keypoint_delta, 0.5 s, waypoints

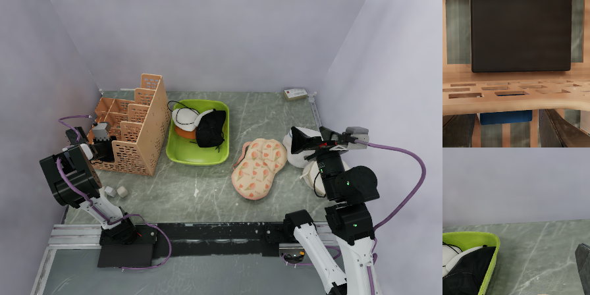R 264 527 384, -15 -20 97, 96 20 19, 90. L -412 917 518, 28 69 66, 96 -27 -12, 43. Camera 957, 3 85 52, 100 -4 0

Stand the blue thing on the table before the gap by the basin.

R500500500496499499504501501 L500508501445532503432487504
